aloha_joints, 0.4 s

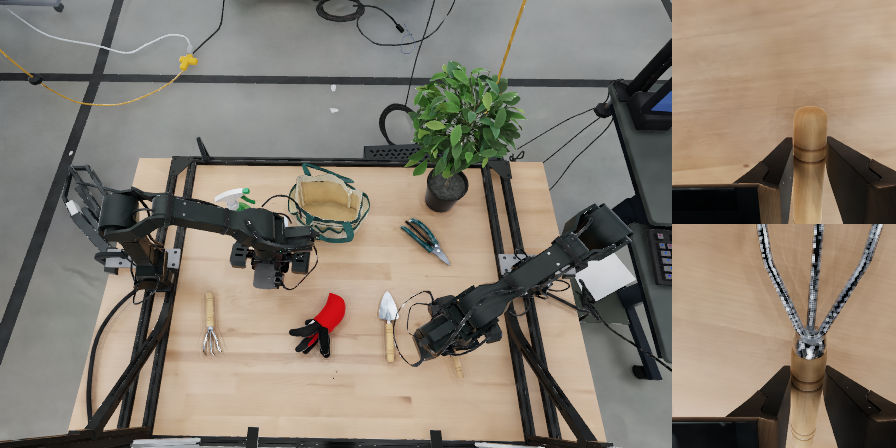R joints 31 88 49 -48 -13 106, -164 -266 51, -23 -7 -97, 26 -97 1, 16. L joints 6 101 64 -55 0 101, 32 167 45, 0 2 -100, 8 100 2, 16. Camera -291 4 1015, 42 1 -91, 1 -100 0
[0.113, 1.769, 1.119, -0.952, 0.000, 1.754, 0.20, 0.540, 1.528, 0.859, -0.842, -0.232, 1.853, 0.20]

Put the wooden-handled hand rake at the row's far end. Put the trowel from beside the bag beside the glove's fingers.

[0.113, 1.769, 1.119, -0.952, 0.000, 1.754, 0.00, 0.343, 1.440, 0.762, -0.819, -0.224, 1.918, 0.00]
